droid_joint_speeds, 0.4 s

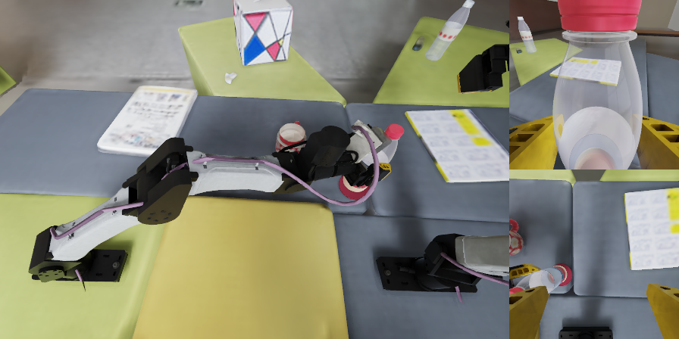R joints -12 78 98 -84 -6 -11, 277 -444 318, 45 1 -89, 1 -100 0, 94. L joints -71 155 128 19 0 -1, 244 -300 149, 33 -94 -14, -94 -33 1, 65. Camera -79 -18 573, 54 2 -84, 3 -100 -1

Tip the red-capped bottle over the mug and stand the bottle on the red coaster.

[0.00, 0.00, 0.00, 0.00, 0.00, 0.00, 0.00, 0.00, 0.00, 0.01, -0.02, 0.00, 0.00, 0.75]
